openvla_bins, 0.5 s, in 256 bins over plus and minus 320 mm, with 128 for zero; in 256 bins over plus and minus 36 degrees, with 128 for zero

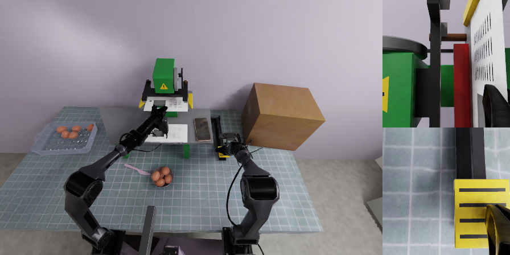R 199 135 937, -3 19 98, 100 1 3, 0. L -135 -96 830, 49 -67 57, -3 64 77, 2. Camera 893, 3 -63 -78

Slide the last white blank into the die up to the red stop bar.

128 128 128 128 128 128 0 128 123 132 128 128 128 0
